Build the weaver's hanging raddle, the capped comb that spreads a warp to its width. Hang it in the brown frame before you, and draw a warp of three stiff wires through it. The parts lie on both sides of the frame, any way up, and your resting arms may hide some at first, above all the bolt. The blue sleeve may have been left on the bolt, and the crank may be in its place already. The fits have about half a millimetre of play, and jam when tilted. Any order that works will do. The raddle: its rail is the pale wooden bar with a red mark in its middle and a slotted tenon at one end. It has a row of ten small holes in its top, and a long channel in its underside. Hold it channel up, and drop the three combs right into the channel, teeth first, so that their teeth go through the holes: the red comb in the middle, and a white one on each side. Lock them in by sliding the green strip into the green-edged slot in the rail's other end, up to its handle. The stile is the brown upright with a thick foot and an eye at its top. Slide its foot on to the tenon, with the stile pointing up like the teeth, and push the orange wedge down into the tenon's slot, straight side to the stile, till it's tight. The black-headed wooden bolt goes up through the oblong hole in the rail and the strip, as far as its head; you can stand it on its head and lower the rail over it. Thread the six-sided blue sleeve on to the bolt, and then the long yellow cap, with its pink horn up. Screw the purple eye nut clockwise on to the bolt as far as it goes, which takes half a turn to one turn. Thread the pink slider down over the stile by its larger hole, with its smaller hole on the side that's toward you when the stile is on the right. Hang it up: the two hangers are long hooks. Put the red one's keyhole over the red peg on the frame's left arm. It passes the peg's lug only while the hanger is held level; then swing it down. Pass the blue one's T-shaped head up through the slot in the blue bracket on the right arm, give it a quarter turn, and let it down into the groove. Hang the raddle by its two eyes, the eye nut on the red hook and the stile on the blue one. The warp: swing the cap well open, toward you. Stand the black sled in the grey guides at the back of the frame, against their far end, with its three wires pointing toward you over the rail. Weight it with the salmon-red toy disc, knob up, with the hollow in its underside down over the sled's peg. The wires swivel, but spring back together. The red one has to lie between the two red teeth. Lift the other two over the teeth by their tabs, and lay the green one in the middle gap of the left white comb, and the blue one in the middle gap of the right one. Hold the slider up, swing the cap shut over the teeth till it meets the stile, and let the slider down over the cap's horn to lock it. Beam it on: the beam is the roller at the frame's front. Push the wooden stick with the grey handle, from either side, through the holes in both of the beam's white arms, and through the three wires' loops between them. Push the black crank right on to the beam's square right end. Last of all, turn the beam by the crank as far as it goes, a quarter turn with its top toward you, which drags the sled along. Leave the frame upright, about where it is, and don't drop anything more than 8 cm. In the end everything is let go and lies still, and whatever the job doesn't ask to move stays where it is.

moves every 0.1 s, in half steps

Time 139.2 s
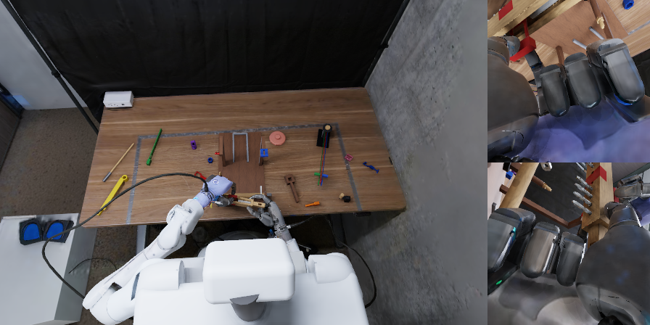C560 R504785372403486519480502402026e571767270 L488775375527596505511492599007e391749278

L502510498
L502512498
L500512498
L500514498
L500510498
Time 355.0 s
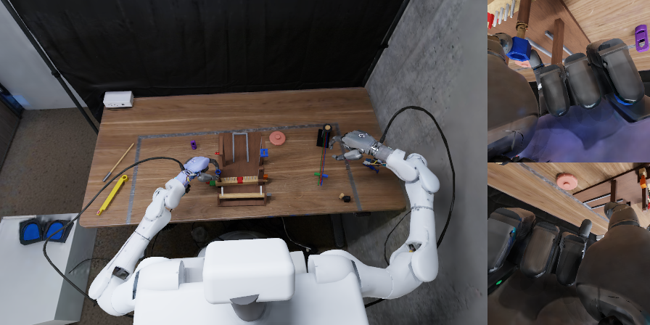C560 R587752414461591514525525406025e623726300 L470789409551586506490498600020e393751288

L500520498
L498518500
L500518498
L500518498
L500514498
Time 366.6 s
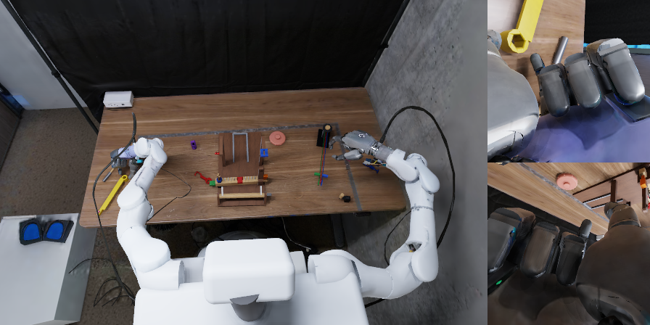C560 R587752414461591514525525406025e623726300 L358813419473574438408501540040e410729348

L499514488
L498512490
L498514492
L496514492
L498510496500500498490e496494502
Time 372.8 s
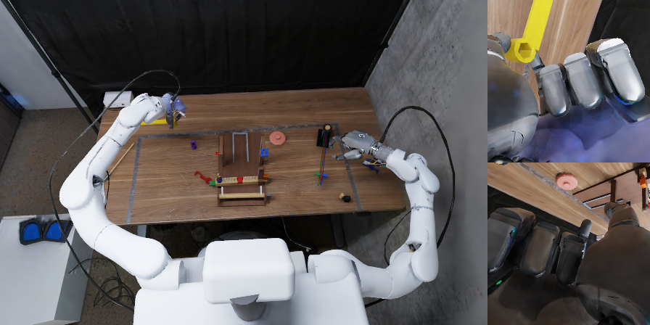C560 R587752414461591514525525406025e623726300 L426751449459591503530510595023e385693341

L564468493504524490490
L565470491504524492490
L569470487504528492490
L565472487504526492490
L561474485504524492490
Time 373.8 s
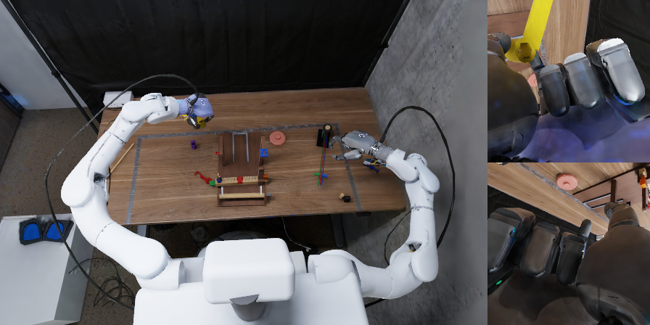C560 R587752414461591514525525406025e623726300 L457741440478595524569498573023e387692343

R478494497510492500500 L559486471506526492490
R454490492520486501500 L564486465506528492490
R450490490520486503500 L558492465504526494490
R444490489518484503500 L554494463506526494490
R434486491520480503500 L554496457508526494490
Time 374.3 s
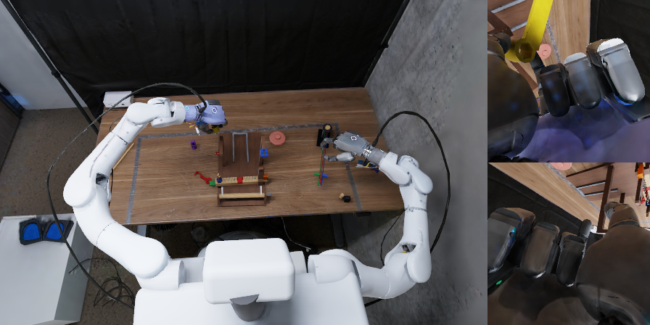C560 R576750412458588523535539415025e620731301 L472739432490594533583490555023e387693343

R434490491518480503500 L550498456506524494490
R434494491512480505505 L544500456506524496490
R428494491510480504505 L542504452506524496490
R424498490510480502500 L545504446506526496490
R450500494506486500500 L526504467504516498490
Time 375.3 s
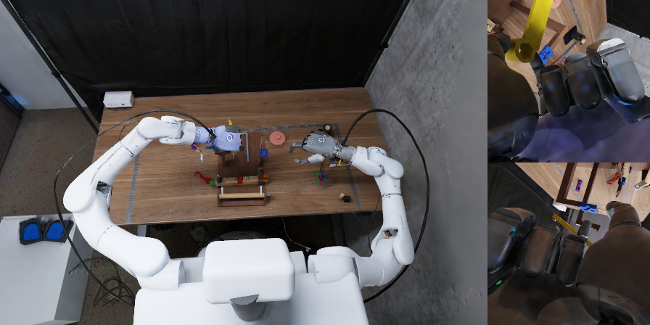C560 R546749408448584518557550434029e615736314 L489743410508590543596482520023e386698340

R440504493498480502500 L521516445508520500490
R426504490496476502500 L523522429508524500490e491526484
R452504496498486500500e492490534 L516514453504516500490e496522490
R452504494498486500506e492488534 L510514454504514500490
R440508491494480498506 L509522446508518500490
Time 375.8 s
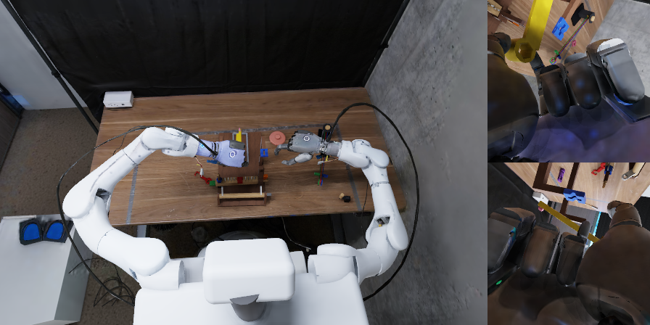C560 R532750406446584508566548443032e611734324 L492747397514588546598482504023e384702337

R426508488492476498500 L511530428508522500490
R450506494496484498500 L506518450504514500490
R454506494496486498500 L502518454504512502490
R446508491492482496500 L497526446506514504490
R433508487490476496500 L499534430506518504490
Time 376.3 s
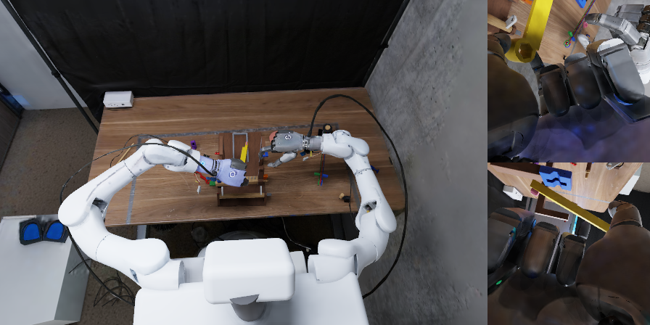C560 R518752403448585494576544452033e604732336 L493754383518586548598485489023e381704332

R454506492494484498500 L500522452504512502490
R458508492492486496500 L498522454504512502490
R454508490490484494500 L493528448506514504490
R443508487490480492500 L491536433506516506490
R462508492492486494500 L494524454504510504490
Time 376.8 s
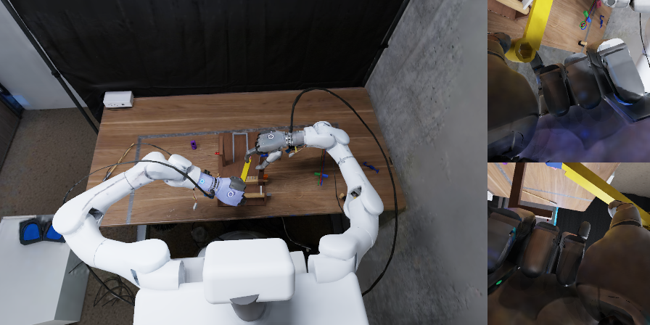C560 R506753401453586480584537461033e595729348 L491762370521584550597490477023e378706327

R461508486488484489500 L499506480
R453510482485480483500 Le500512496
R459506484491482488500 Le502512498
R473508483489486483500
R477510481485486477500
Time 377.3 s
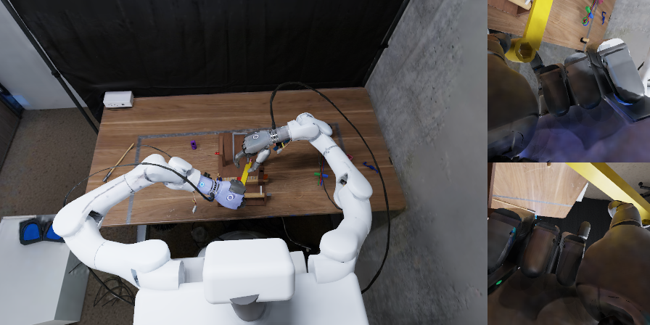C560 R497755396468588465593522470033e587723357 L491762369521584550597490476023e378707325

R477504483491488484500
R491504482491492480500
R501502480489494475500
R497498480491492480500
R503498484495496484500
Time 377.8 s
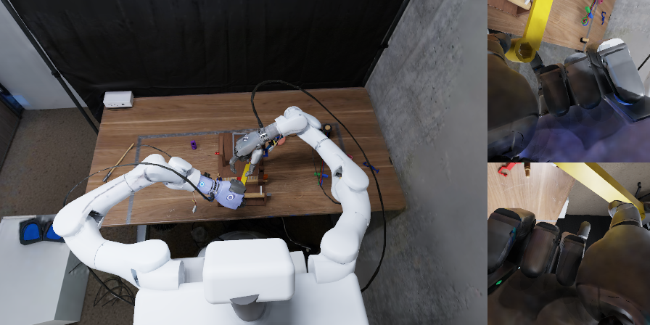C560 R495755392486589456597503475033e584717361 L491762369521584550597490476023e378707325

R505500486495498484500e512464509
R509498486497498484500e514458509
R511500487497498484500
R509500486495498486500
R504500492496498492500
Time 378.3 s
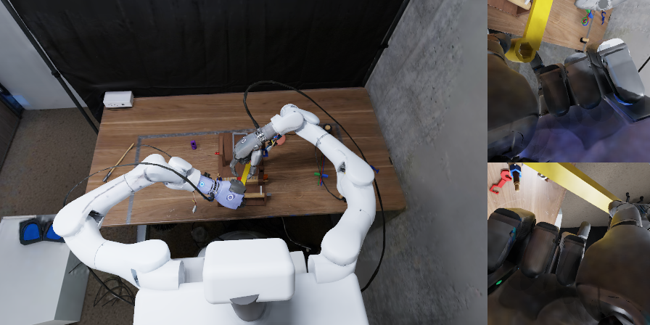C560 R497755389498588452597490477034e586711362 L491762369521584550597490476023e378707325

Re502484504 Le502510498
Re502486504 Le502510498
hold
hold
hold
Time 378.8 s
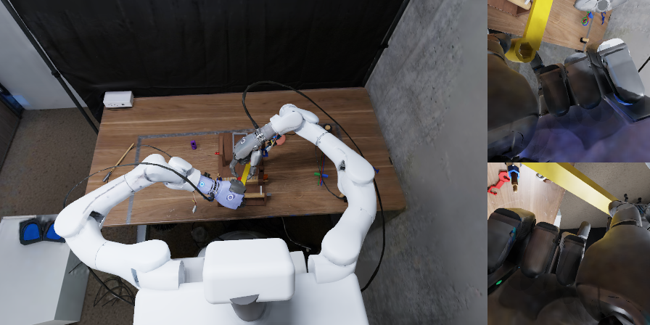C560 R497755389499588452597489477034e586709363 L491762369521584550597490476023e378708325

hold
R500514494
R499526488
R501524486
R499520488
R498520490e504496500
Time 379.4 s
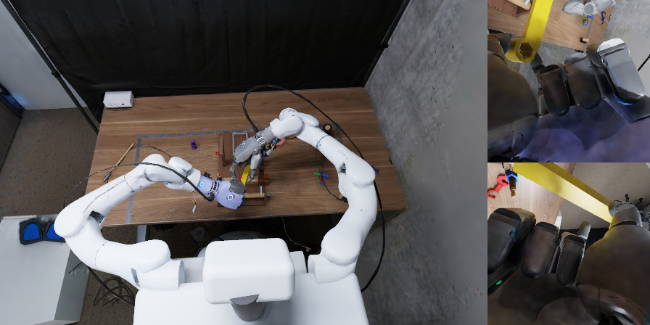C560 R497759387498588452597489477034e587711362 L491762369521584550597490476023e378708325

R499520488e504494500
R502516490
R500514492
R498514492
R498514492
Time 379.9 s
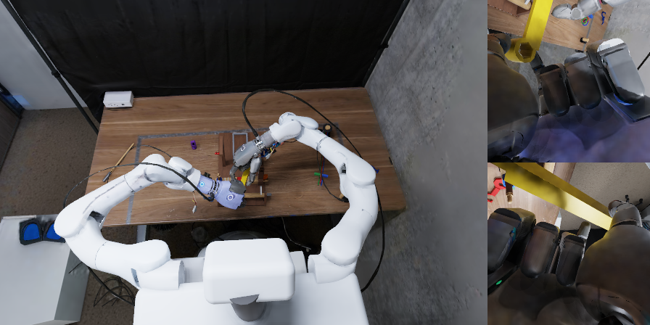C560 R497763385498588452597489477034e588711362 L491762369521584550597490476023e378708325

R498506490500498502492
R496502492500498502492
R498500494
hold
hold
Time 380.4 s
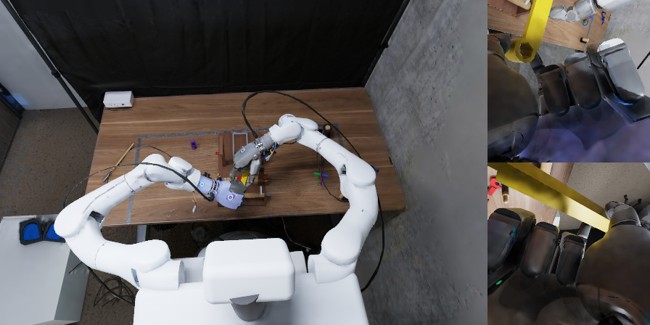C560 R497764384498588452597490478027e588711361 L491762369521584550597490476023e378708325

hold
R498500500500500500473
R498500500500500500473
R500500500500500500483
R500500500500500500483
R498500500500500500483
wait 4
L502500500500500500514
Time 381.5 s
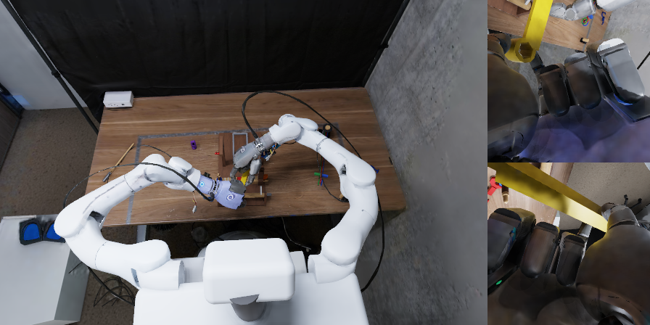C560 R497764384498588452597490477019e588711361 L491762369521584550597490477023e378708325

L502500500500500500508
L500500498500500498505
hold
hold
hold
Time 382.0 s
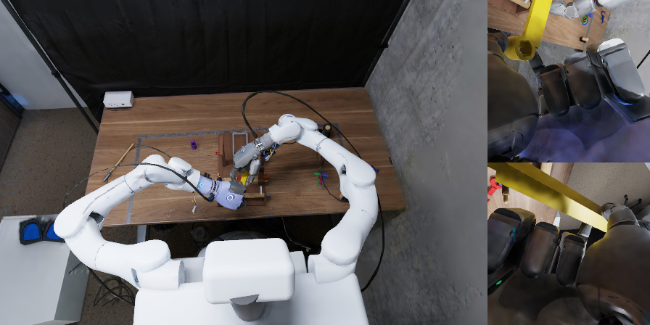C560 R497764384498588452597489477019e588711361 L492762369522584550597489476027e378709325

L500498504500500500511
L500496506500500500511
L500496506500500500505
hold
hold
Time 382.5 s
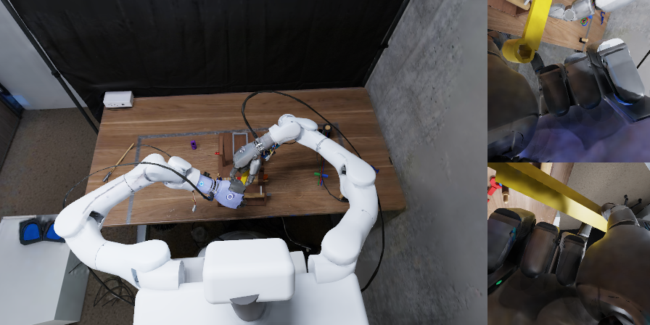C560 R497764384498588452597490477019e588711361 L491762369522584550597489476035e378708325

hold
L496484492
L493470482
L487466481
L487466481
L492480490
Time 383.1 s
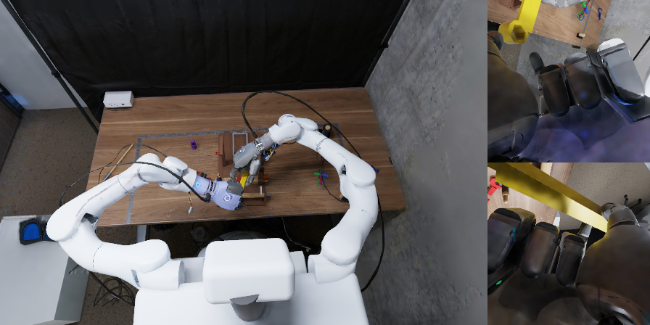C560 R497764384498588452597490477019e588711361 L490755365522584549596488476035e376704323

L496494500
hold
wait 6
L487476489492488496500
L471452479482476491500
L478466491490482496500
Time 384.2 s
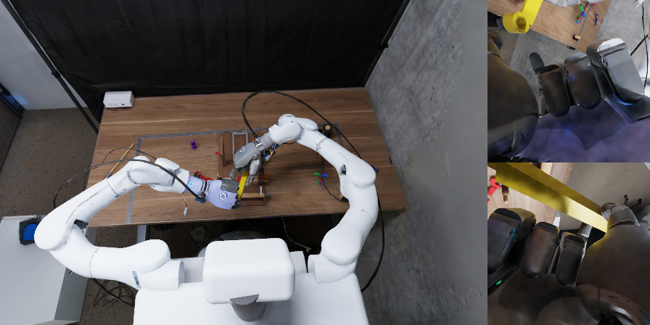C560 R497764384498588452597490477019e589711361 L486749362520587545598484487035e373699315

R480498501502516496490 L476468497492482494500
R458496504506532494490 L469454486485474487500
R458494502510534492490 L454450492485470487500
R458496498510532492490 L450450498487468485500
R466500502512532495490 L438440501485462481500e506614412
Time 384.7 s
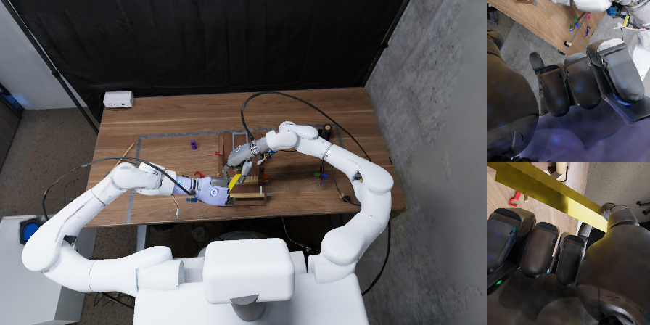C560 R487764387491591459586487451019e600709355 L481742360520590539597477504035e371700302

R470502505514532495490 L424428502481454475500e509632402
R476506507516532495490 L403426509479446471500e514630387
R478508507516532495490 L387430517479442471500e516612379
R486512509516532495490 L381444524479444473500e518586385
R488514509516530497490 L391460527483452477500e517554405
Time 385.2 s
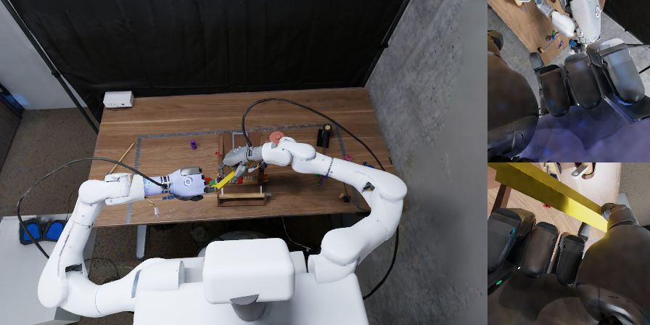C560 R482766391485596477566493425019e607708349 L464730361526591533584462539035e373721284

R491518512516532499490 L415476526487462479500
R493522514516532499490 L429482525487468479500
R497524512514532499490 L429490529485470481500
R497524512512530501490 L428494531485470481500
R496518502506518500490 L451498522491480488500
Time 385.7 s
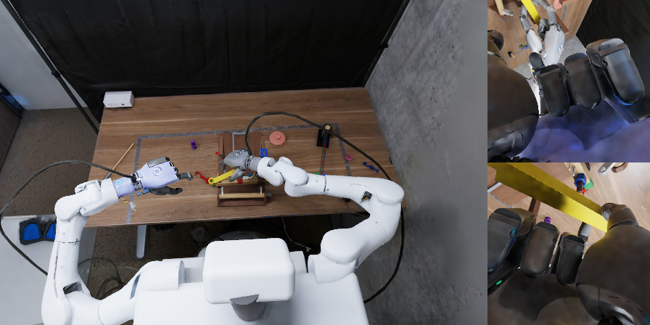C560 R481771396481598495543504410019e607714347 L446726368532590530564456564035e376727272

R500520504504518502490 L453504522490482490500
R503520516508526502490e484542497 L443506527489478485500
R504524510506522502490 L445508527489478487500
R502522506502520502490 L447514527488482489500
R507520516504524502490 L442518531489480487500
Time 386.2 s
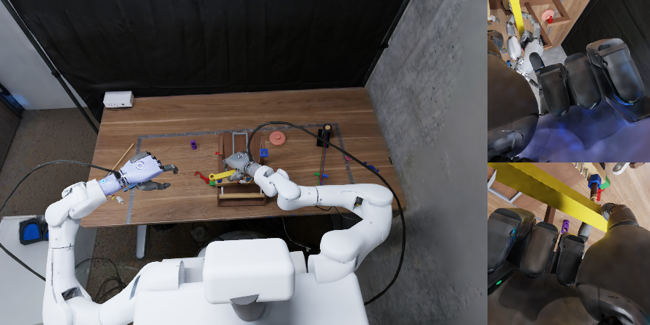C560 R482775401479598505523510403019e602722347 L434727374536589528548457576036e378728269

R505524512502524504490 L436522535487478487500
R508526508498522504490 L440528533487480489500
R511526513496524504490 L440530535487482489500
R513524519498524504490 L442534535486482491500
R507514512498516502490 L463522524492488494500
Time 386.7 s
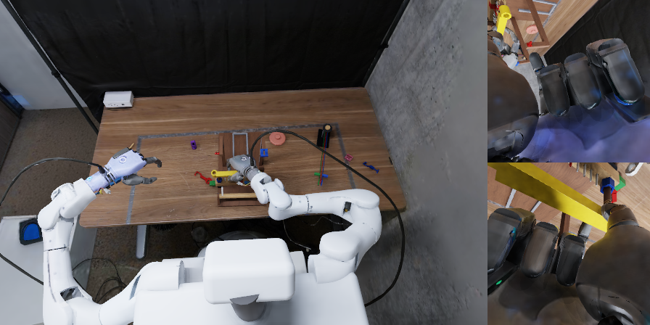C560 R483780404477597508505509401019e596730347 L420733382538589525532461586036e378728269

R508514510494514502490 L467524522494490496500
R511514515492520504490e478534491 L456530530492488496500
R515520517490524504490e473540487 L446538537488486495500
R510516508492514504490 L467526524492490496500
R506506506 L469530523492490498500e501508514
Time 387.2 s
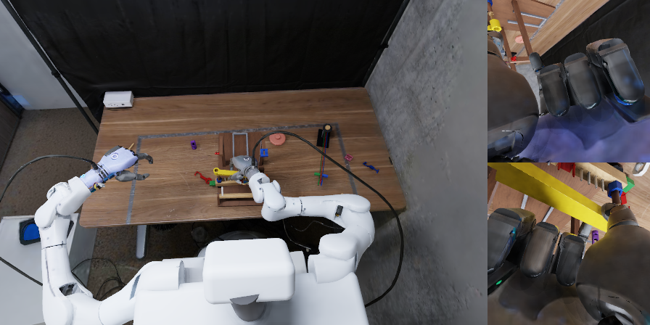C560 R485783406475597505490502400019e591737345 L410739389538589524523466591036e377728272

R504500504 L458538530492490498500
R504500502 L452542534490488496500
R504502502 L469530521492492498500
R504502502 L477526517494494500500
R504502502e498512490 L477524519496494500500
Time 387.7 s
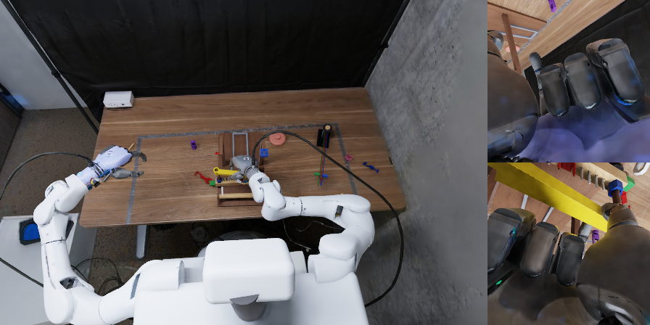C560 R485783407475597505490502401019e591737345 L401747395537590522515471594036e377728277

R504502502e499514488 L479526517496494498500
L483522513496494498500
L485518511496496500500
L488514509
L490512508496498500500
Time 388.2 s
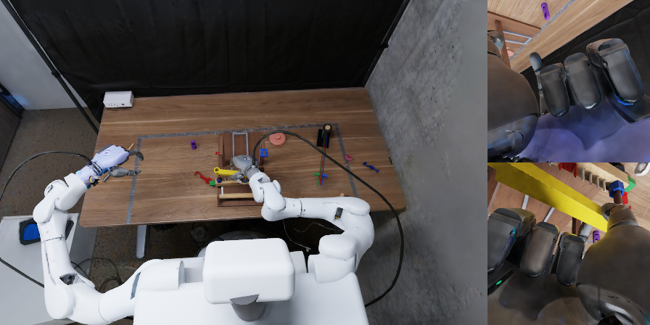C560 R485784407475597505490502401019e591739343 L398750398537590521512472595036e376728279

Re496514490 L492514506
Re497516486 L492514508496496498500
L492514508
L494510504
L498506500
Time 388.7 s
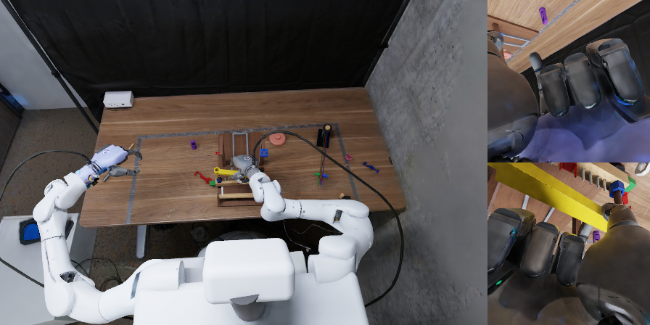C560 R485784407475597505490502401019e591741342 L395752400537591520510474596036e376728280

L500504500
hold
L500504500
L502504498
L502504498
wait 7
R502504498
R502510496
R504514496500498500490
R506510498
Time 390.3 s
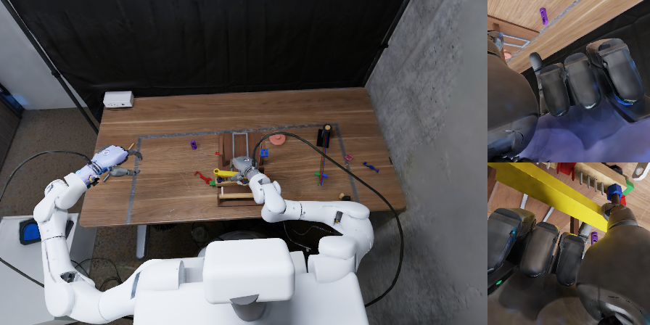C560 R485785406474597504491502400019e591742340 L396753400537591520510475596036e376728280

R508506500e503512484
R504502502e499512488
hold
hold
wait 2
R500508500
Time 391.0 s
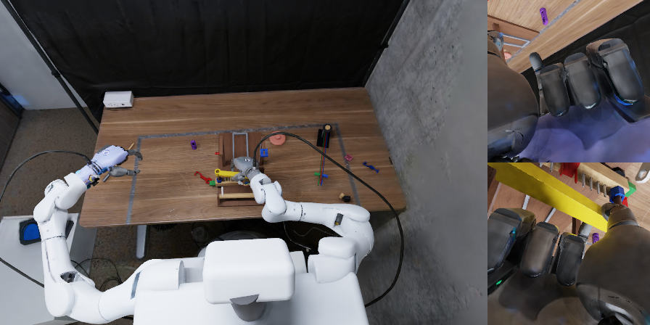C560 R486786406475597504491502400019e591744338 L396753400537591520510475596036e376728280

R500516500
R502518500
R502512500e499518480
R502510500e497520478
R502514500
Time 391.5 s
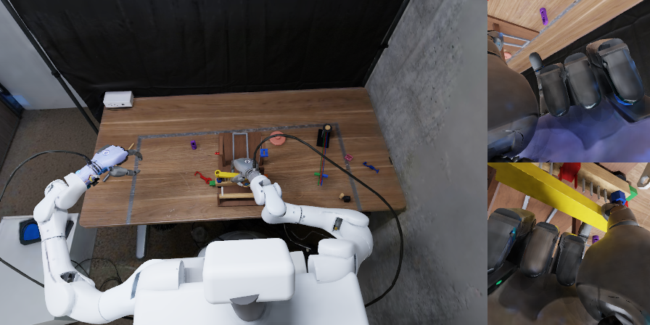C560 R486789406475597505491502400019e591747335 L396753400537591520510475596036e376728280

R502516500
R500514500
R500510500
R502508498e501508488
R502506498e500508490
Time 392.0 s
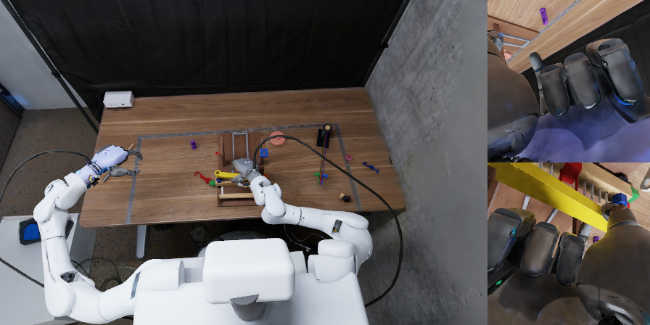C560 R486790407474596505491503400019e591748333 L396753400537591520510475596036e376728280

R502508496
R502508498
R502506498
R502506498
R504506496
R502506496
R502506496
R502506498
R502506498
R502506496
R504506498
R504506498494500498490
R504508498
R504504500e500504494
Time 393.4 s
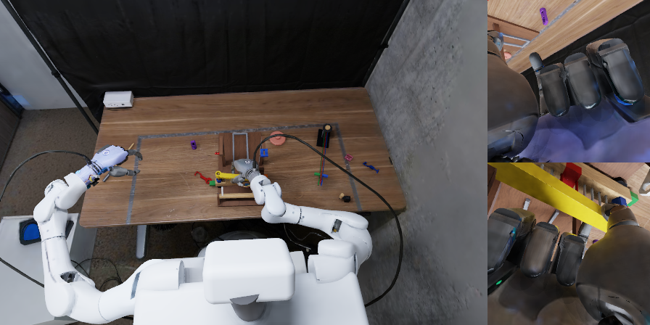C560 R486791406475597503491500400019e590748333 L396753400537591520510475596036e376728280

hold
hold
hold
hold
R500504502
R500506504
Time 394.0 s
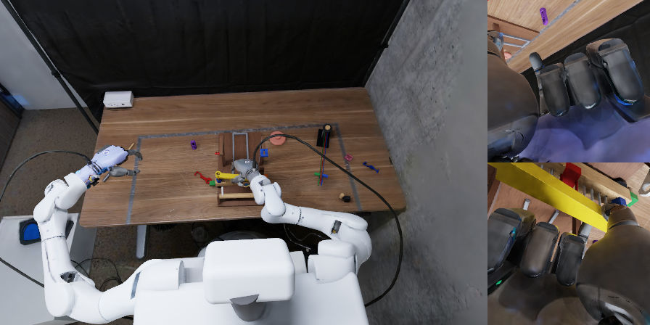C560 R486792406475597502491500400019e590749332 L396753400537591520510475596036e376728280

R500508504
R500508502
R500510500e497514482
R500512500e495516480
R502508500
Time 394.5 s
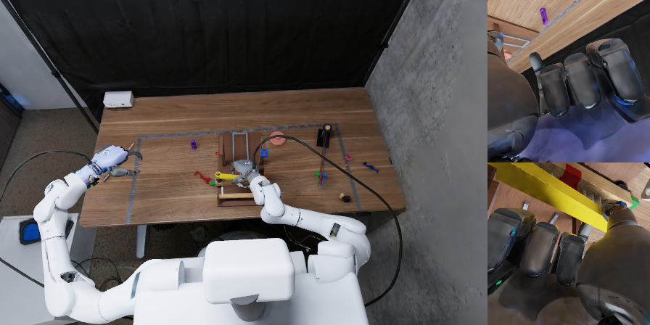C560 R486794407475597502491500400019e589752330 L396753400537591520510475596036e376728280

hold
hold
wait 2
R500508500
R500514500502500500490
R500518498
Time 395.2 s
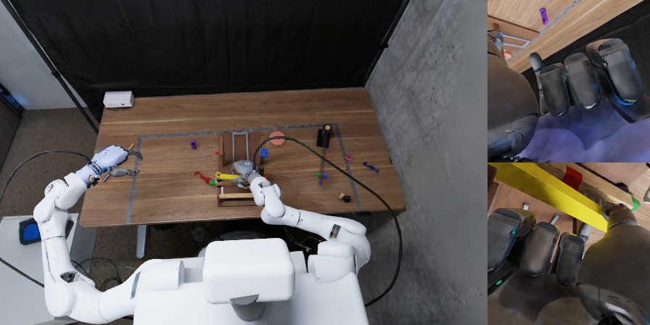C560 R486795407475597503491501400019e589752329 L396753400537591520510475596036e376728280

R500518496
R500518498500502500490e495514480
R500512498e495514482
R502514498
R502516498
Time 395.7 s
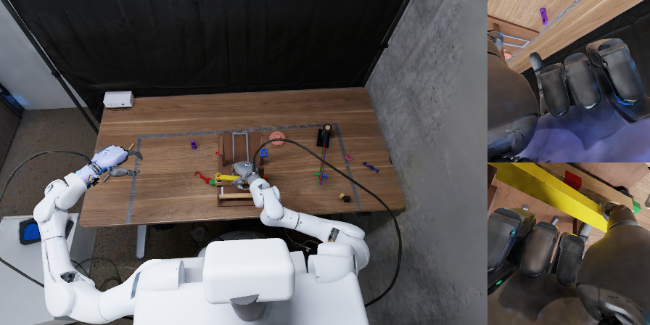C560 R486797407475597505490502400019e588754326 L396753400537591520510475596036e376728280

R502516498
R502514496
R502512494
R502512494
R502512494
R502512494
R502512494
R502512494
R502512494
R502512494
R502512494
R502512494
R502510494
R502506496
R500502498500500500490
R500502498
hold
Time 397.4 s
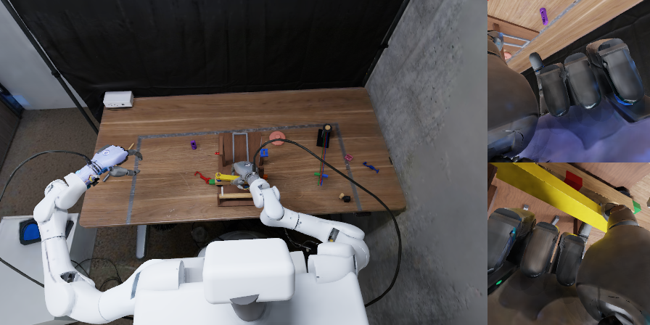C560 R486798407474597505490503401019e588755326 L396753400537591520510475596036e376728280

R500502498500500500514
R500502498500500500508
R500502498500500500506
hold
R500496502
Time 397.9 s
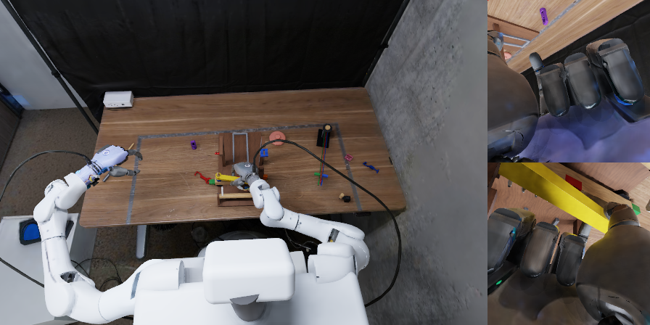C560 R486799407475597505490502401023e588755325 L396753400537591520510475596036e376728280

R500494502
R502494502500500500510
R506494500502500500510
R504492502502500500506
R500492502
R498492502
